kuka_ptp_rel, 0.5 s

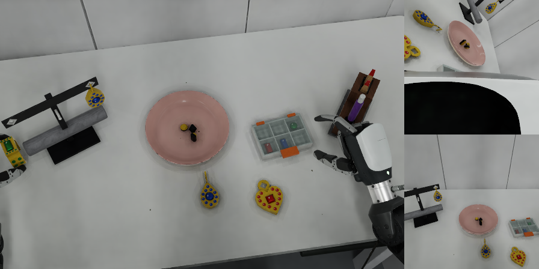R joints -2 -51 30 -8 -15 -3 -34, 438 -253 138, 40 86 -31, 68 -5 74, 67, tips -63 109 176, -56 198 166, -41 122 106, -58 127 97, -85 124 93. L joints -13 44 -12 22 15 -1 6, 533 417 62, 53 -48 -70, 85 34 41, 63, tips -4 110 189, -5 194 181, 5 124 115, 23 129 113, 45 130 116. Camera -3 63 1093, 45 -7 -89, -14 -99 0

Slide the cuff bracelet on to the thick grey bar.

R: GRIP(72.3)
L: PTP_REL {A1 -0.16, A2 -1.74, A3 -0.78, A4 -0.72, A5 1.73, A6 1.63, A7 1.62}
L: GRIP(42.7)
